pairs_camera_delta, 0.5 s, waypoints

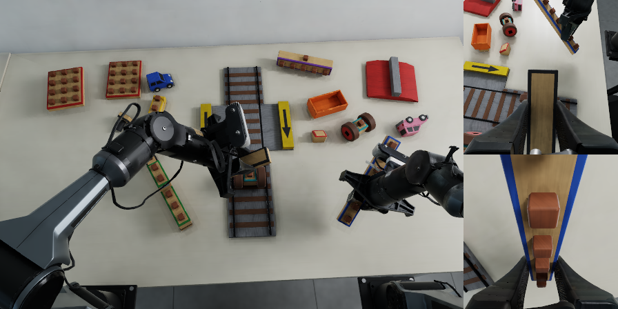R 287 105 781, -21 35 91, 88 48 2, 31. L 28 14 683, 69 21 70, 17 88 -44, 31. Camera 827, 0 -43 -90

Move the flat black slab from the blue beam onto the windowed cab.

R: position x=+22 y=-11 z=-9 rotation rx=+9.1 ry=-1.3 rz=-23.9 grip=-31 | L: position x=+1 y=-6 z=-3 rotation rx=+0.7 ry=+0.9 rz=-1.1 grip=-31
